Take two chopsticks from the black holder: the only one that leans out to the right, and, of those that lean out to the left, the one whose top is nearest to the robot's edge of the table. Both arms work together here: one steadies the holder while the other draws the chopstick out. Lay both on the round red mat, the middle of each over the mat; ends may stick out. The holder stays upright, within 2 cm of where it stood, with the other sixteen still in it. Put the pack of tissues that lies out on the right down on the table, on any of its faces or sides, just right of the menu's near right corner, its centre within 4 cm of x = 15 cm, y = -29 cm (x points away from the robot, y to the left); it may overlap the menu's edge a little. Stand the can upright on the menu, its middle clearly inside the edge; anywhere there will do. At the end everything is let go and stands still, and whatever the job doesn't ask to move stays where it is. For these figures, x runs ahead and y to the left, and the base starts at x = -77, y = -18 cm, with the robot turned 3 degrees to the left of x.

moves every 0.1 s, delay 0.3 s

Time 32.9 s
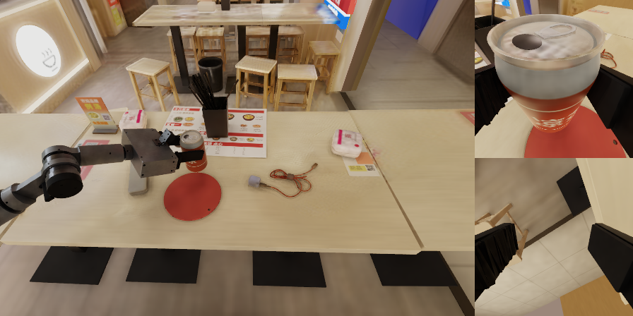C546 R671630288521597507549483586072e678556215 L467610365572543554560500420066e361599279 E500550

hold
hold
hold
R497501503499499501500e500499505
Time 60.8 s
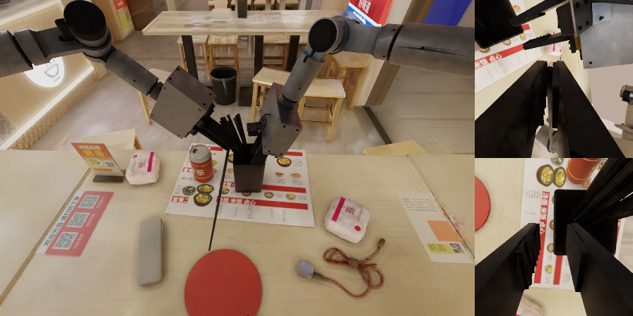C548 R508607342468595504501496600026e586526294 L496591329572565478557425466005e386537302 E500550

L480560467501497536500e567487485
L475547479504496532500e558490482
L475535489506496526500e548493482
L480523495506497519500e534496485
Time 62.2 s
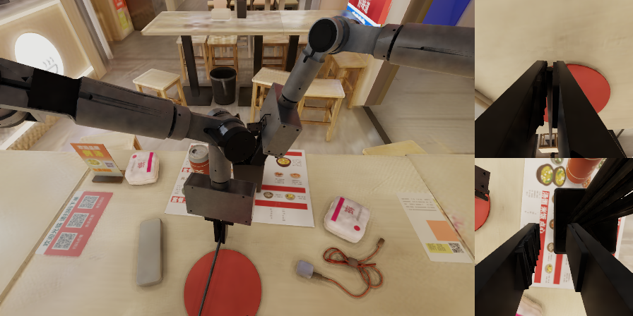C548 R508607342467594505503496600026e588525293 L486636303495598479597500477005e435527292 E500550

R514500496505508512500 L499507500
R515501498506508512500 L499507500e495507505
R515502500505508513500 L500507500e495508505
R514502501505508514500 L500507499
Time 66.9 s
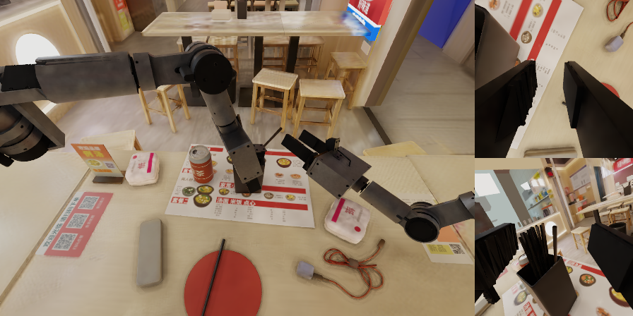C548 R532595349435490575568538563071e627549293 L506611329531595496523488403026e419538301 E500550

L496491521507509495500e491509503
L496493517506507497500e494507502
L496495512505505498500e496505501
L498497507503503499500e497503501
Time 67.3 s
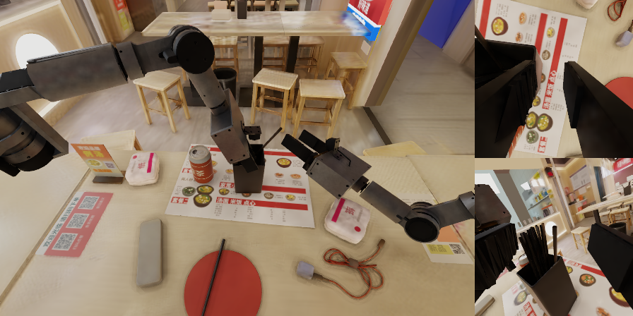C548 R532595349435490575568538563071e627549293 L505606338538593501505498400026e416541302 E500550

L499499503e500501500
hold
hold
hold
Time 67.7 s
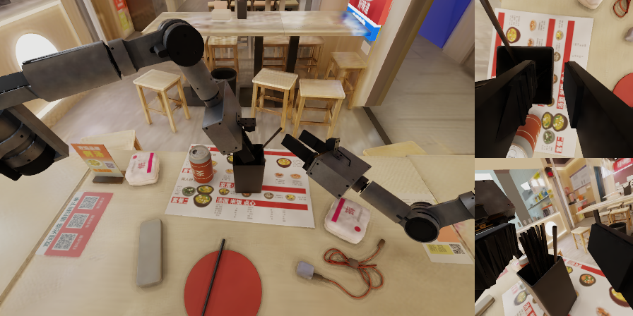C548 R532595349435490575568538563071e627549293 L504604343540591504499504400026e414543303 E500550

hold
R497502503501500499495 L502505499
R493503507502500499495 L504510499
R491503508501500499491 L505512498
R491504507501500499491 L505512498
R492503508501500499491 L505512499
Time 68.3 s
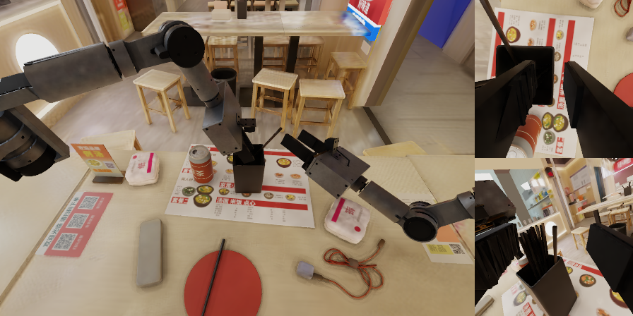C548 R531596350435490575568537563068e626550293 L504605343540591504499504400026e414544303 E500550

R491504507501500499491 L505512499
R491503507501500500491 L505513499
R491503507500500500491 L504512500
R491502508500500500491 L504512500
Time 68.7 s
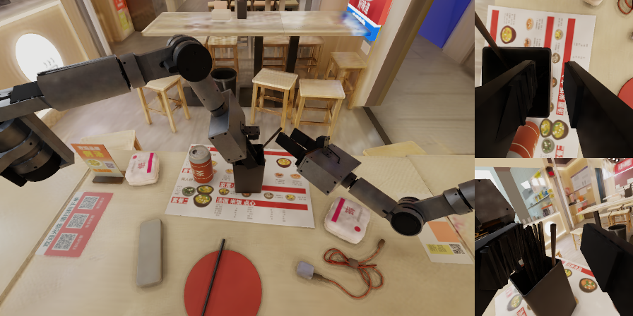C548 R527597354435490575568535564055e623551294 L507610342540591503499504400026e416546303 E500550

R490501508500500500491 L505512500
R491501507500500500491 L505512500
R491501507500499500491 L505512500
R495501505500499500491 L503507500500501500495
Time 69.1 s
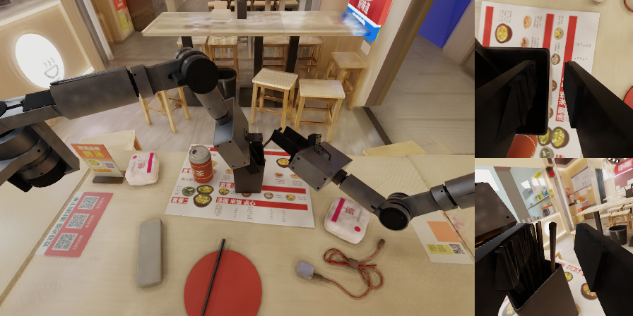C548 R524598357435490575569534564042e619553295 L509615342540591503499504400026e418549303 E500550

R499500502500500500491 L501502500499501500495
R500500500500501500491 L500500500499500500491
R500500500500500500491 L500500500500500500491
R499500500500500500491 L500500500500500500492
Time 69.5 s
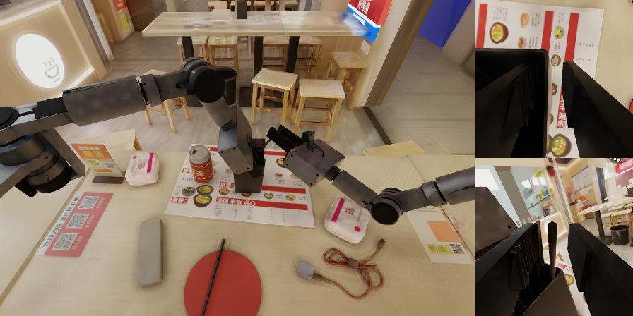C548 R521599360434490575568535564028e617553296 L510619342540591503498504400023e420551302 E500550

R500499500500500500491 L500500500500500500493
R500500500500500500492 L500500500500500500495
R500500500500500500494 L500500500500500500495
R500500500500500500495
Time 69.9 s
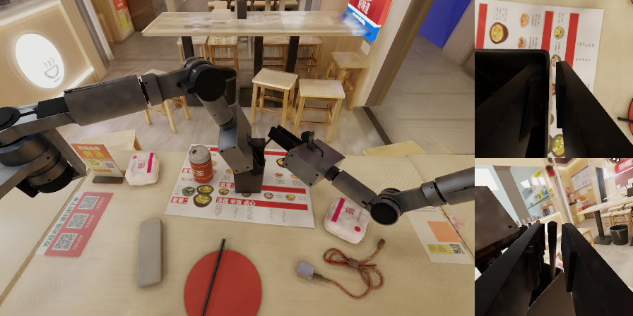C548 R521599360435490575568535564015e617553296 L510619342540591503498504400009e420551302 E500550

R500500500500500500495
hold
hold
L500500500500500500505
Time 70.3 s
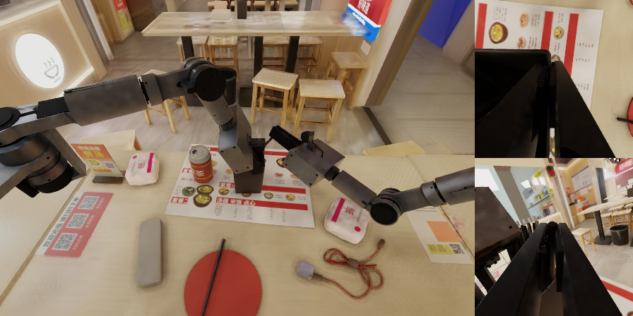C548 R521599359435490575568535564005e617553296 L510619342540591503498504400002e420551302 E500550

R503495499500500500505
R506490499
R507487500
R507488500
R507488500
R507488499
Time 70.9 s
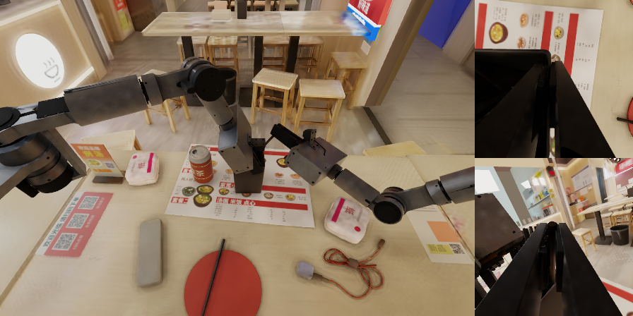C548 R522596359434490575568535564005e619551296 L510619342540591503498504400002e420551302 E500550

R508487499
R507487500
R507488500
R507488499
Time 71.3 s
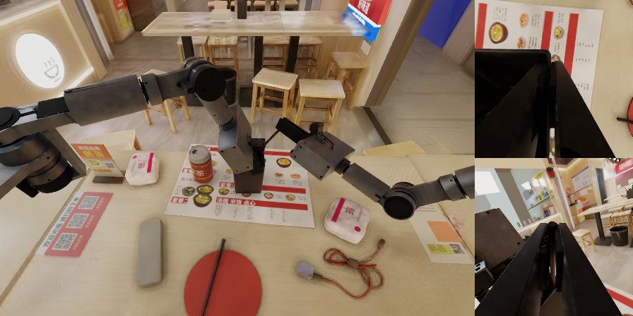C548 R525591359434490575568535564005e622547294 L510619342540591503498504400002e420551302 E500550

R507488499
R507487500
R507487500
R508487500
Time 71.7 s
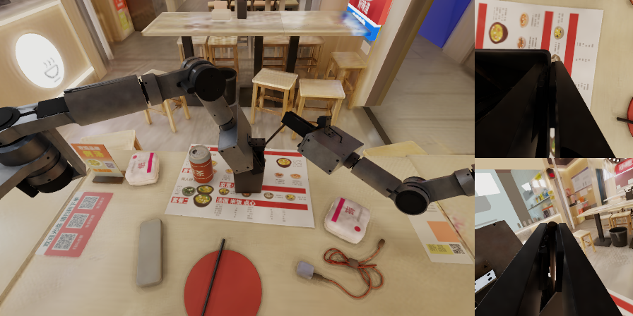C548 R528586358434490575568535564005e626543293 L510619342540591503498504400002e420551302 E500550

R508488500
R507487499
R507487499
R507487500e512496493
